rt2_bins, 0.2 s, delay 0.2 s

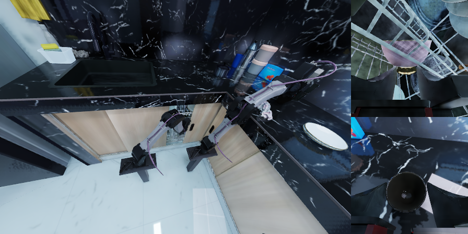R 92 -730 71, 18 -95 -24, -98 -18 -1, 86. L 397 -104 -370, 98 9 -16, -18 69 -70, 42. Camera -260 122 335, 65 -23 -72, -22 -97 11

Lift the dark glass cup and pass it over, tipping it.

0 128 128 128 128 128 128 145 128 128 129 128 128 128 95
